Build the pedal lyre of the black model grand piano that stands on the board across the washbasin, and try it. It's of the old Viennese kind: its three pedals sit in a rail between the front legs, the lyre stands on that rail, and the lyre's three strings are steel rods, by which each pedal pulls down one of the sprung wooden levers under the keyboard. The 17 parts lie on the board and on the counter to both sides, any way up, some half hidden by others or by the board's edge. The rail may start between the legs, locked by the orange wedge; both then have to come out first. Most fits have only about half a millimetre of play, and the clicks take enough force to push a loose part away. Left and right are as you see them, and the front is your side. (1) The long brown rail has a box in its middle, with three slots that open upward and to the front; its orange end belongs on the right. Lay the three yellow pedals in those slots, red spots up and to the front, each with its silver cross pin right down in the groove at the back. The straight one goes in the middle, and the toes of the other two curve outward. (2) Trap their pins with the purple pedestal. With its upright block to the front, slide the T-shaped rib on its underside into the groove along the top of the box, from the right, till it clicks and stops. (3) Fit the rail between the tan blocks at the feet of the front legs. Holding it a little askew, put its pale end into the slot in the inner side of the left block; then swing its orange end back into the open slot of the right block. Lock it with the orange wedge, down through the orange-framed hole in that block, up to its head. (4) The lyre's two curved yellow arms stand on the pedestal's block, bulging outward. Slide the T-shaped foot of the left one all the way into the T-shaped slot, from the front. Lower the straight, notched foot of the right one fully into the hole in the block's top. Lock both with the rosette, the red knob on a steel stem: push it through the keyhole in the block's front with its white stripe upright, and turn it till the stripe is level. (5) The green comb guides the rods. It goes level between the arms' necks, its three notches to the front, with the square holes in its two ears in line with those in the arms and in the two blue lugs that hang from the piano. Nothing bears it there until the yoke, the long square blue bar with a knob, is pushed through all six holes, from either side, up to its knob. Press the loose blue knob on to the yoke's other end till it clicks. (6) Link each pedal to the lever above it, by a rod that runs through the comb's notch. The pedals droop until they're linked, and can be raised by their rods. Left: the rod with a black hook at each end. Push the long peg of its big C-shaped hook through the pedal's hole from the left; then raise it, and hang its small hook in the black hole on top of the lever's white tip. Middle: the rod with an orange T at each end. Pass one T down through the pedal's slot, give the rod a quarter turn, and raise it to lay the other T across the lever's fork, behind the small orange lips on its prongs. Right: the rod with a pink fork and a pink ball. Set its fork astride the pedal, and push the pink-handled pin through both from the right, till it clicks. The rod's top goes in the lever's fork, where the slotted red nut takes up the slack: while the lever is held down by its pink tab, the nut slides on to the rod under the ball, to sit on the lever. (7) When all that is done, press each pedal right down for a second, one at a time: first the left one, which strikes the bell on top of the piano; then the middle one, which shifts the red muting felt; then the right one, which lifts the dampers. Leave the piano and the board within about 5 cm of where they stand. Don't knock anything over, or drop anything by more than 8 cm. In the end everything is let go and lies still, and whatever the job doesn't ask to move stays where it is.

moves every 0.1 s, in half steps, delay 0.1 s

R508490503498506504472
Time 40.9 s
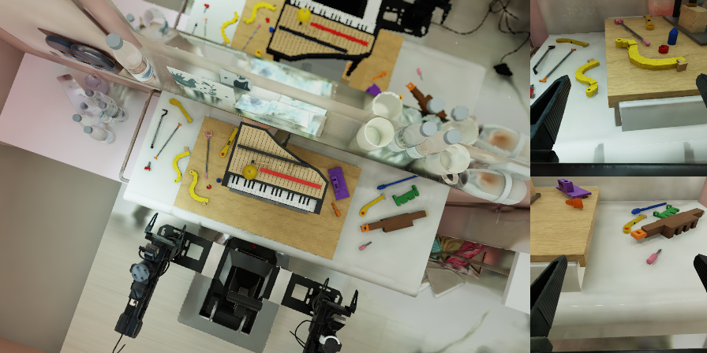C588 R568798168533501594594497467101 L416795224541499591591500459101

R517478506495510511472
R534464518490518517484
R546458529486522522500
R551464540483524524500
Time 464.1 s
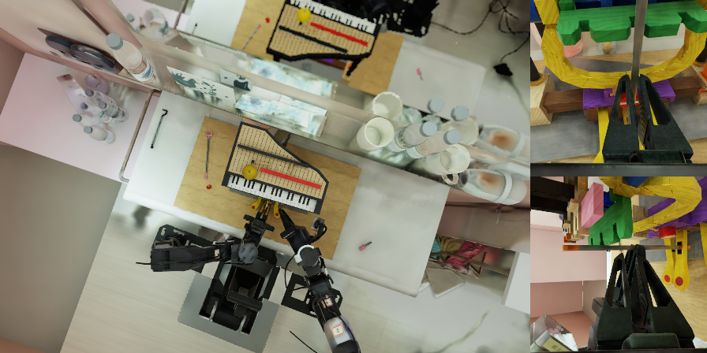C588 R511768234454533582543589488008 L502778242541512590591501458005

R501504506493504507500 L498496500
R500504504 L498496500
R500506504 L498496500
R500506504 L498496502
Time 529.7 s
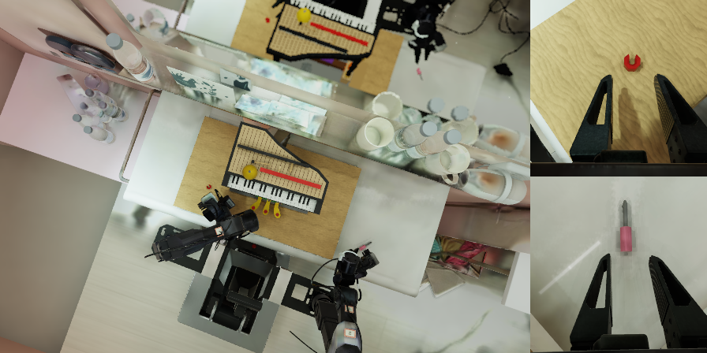C588 R588814192554576535554500416029 L451798247459565564583498556032

hold
R507512505 L495512509500506500500
R511524511 L490524517500510500500
R515534510 L484528522502508500500
R515534508 L484522520
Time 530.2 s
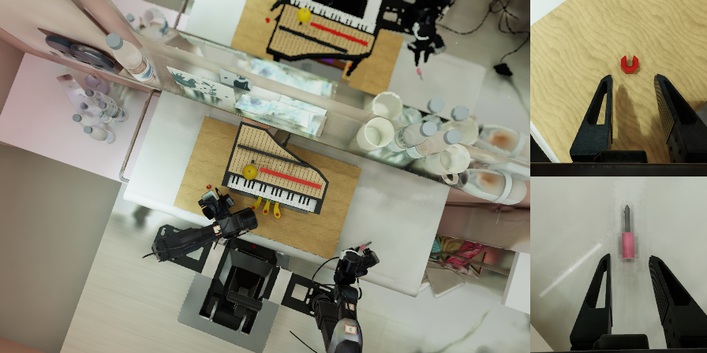C588 R590817194555576536554500416029 L450802250462565566586499551032

R513530505 L486518516500504500500
R508520503 L491512509
R506516501 L493508509
R506514503 L495508509
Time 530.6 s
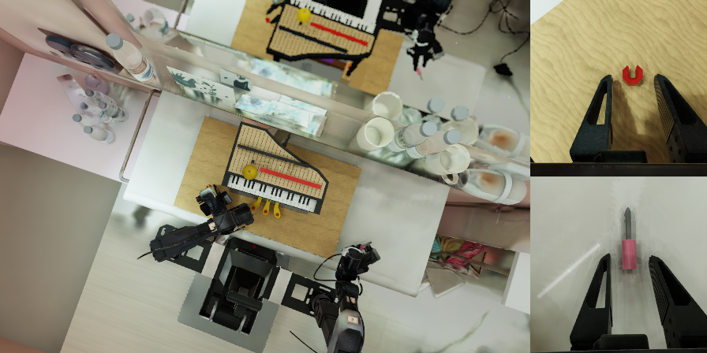C588 R592821195555576535554500416029 L449805252463565566587499550032

R506516503 L493510511
R506514503 L493508509
R506514503 L493506509
R506512503 L493506509
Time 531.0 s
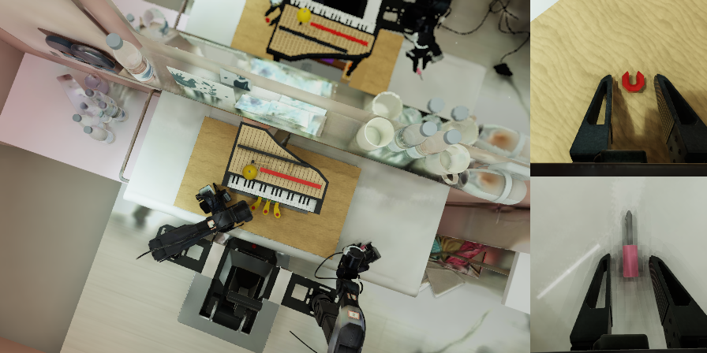C588 R593823196555576535554500416029 L448807253463565566587499550032

R504510502500500500476 L495504507502500498475
R502506500500500500476 L496504502500500498475
R500502500500500500488 L500502500498500500488
R500502500498500500495 L500502500498500500492
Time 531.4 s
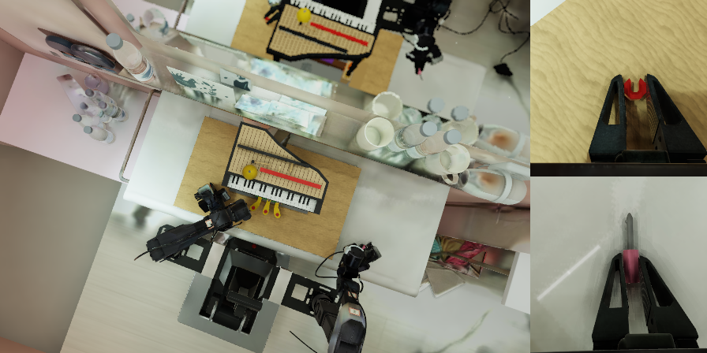C588 R594824196555576535554500416011 L447807254463564567587498550016

R500502500498500500495 L500502500500500500492
R500502500500500500495 L500502500500500500492
hold
hold
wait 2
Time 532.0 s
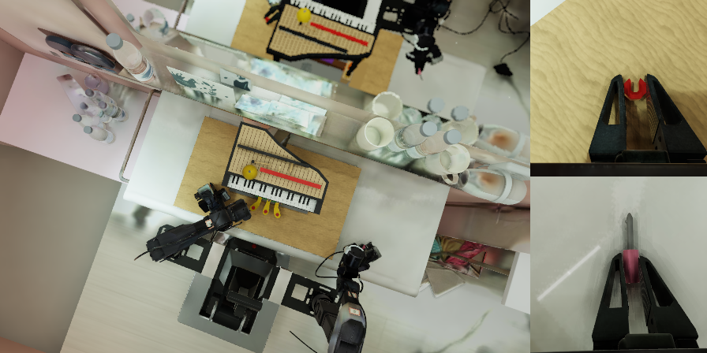C588 R594824196555576535554500416011 L447807254463564567587498550016

R500488500 L502498500500502498490
R500474504 L502496500500504498490
R495456509502494500490 L502498500500518498490
R490438519506488499490 L502498500500530498490
R477438531508476501490 L500498498502532496490
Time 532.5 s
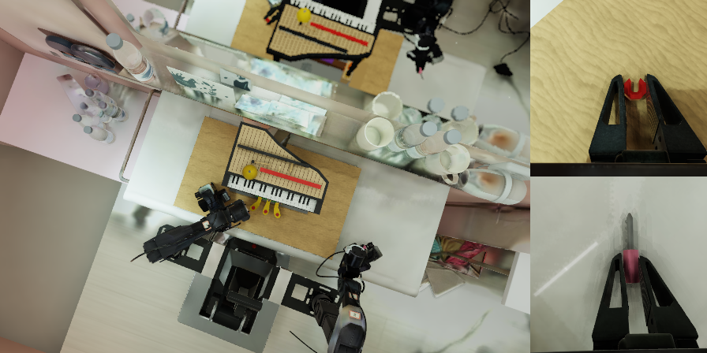C588 R594821196553577534556498417011 L448807255469564570591499541016

R467444544510468503490 L498498498502532496490
R461448545510464501490 L498498498502532496490
R459448545508462501490 L498498498502532496490
R456446539510462501490 L498500500502532496490
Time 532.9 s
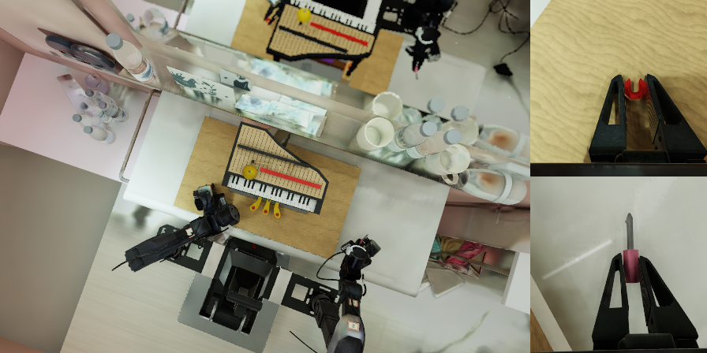C588 R588812204542577548573502432011 L448807254488565575599499517016

R456444537510464499490 L496500500502530498490
R456446533510464497490 L494504499502518498490
R456448533510462497490 L494506499502506498490
R459464529507462493490 L496504498
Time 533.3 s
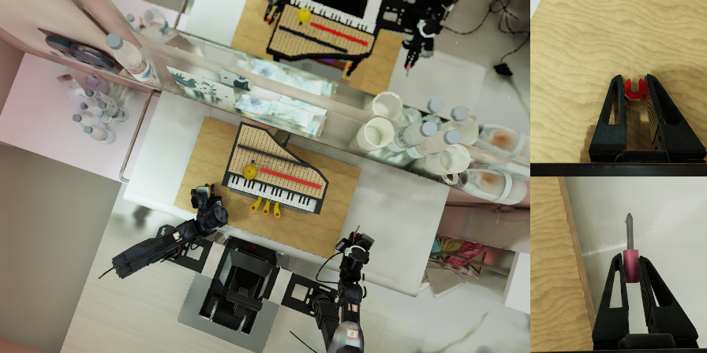C588 R579804211528575560588504454011 L448807255502564577600497500016

R463476528505464489490 L498504498
R463486530503464488490 L498504498498500500515
R464488532503464488490 L498504498498500500515
R463494530503464488490 L498504498498500502510
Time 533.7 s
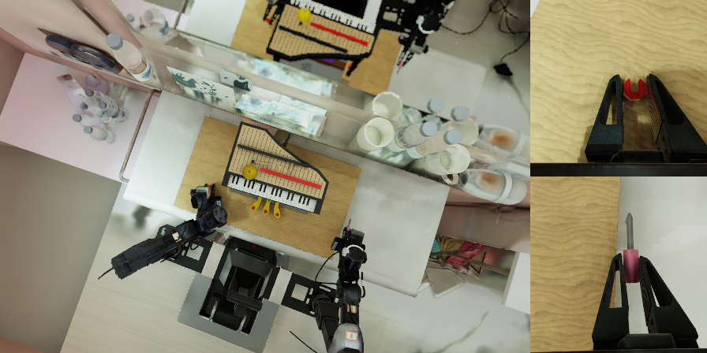C588 R573800216517572567598497478011 L448807255503563577600495499024

R463494528503464488490 L496504498
R463494528505464487490 L496504498
R461494529504464485490 L496504498
R461494525504464485490 L496500498508500503500
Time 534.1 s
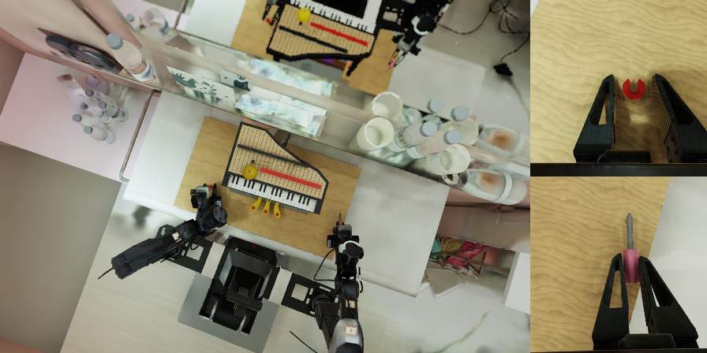C588 R566800222506570571599488504011 L448807255503563577600495499029

R459494525504464485490 L498498498520500502500
R461494525506466485490 L502500496526502501500
R461494525509464487490 L504500496530502500500
R458494521509464487490 L502500496528502501500
